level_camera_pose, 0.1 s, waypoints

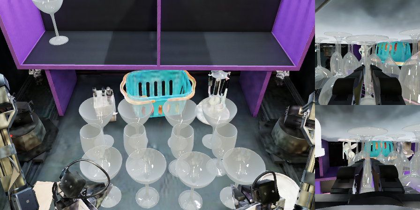R 223 667 411, -29 26 92, -95 1 -31, 8. L -137 667 413, 64 26 72, -75 0 66, 4. Camera 745, 0 66 75, 100 -1 0
R556667353471526592405501469008 L466667353564526572425500566004

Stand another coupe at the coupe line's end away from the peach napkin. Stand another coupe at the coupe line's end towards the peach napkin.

R556671354473525593404502472000 L464671354564525572426498567000
